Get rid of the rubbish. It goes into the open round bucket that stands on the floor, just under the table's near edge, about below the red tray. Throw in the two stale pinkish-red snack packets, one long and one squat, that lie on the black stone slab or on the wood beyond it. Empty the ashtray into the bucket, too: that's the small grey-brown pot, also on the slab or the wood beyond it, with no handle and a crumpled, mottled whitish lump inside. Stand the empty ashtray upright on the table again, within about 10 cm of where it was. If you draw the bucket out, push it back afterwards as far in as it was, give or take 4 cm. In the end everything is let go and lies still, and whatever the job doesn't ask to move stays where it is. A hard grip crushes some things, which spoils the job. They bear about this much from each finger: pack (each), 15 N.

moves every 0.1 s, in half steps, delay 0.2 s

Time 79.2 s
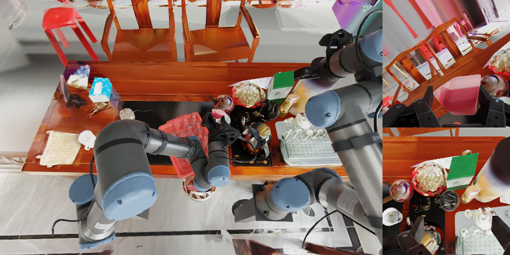C562 R602644380501588548600500498087 L523686371506519598584552485062

L566608315503540500500
L544616296503544500500
L537604316503540500500
L513592335504536501500
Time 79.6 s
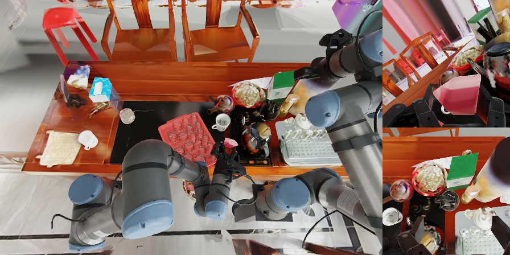C562 R602644380501588548600500498087 L538706338532516593577553465062

L497590336503536500500
L487612296504544501500
L477584350503534500500
L480552410503520500500
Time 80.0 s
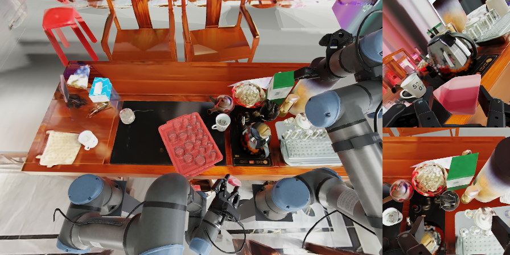C562 R602644380501588548600500498087 L540725303555514583566554447062

L491524461500508500500
L499508492
hold
hold
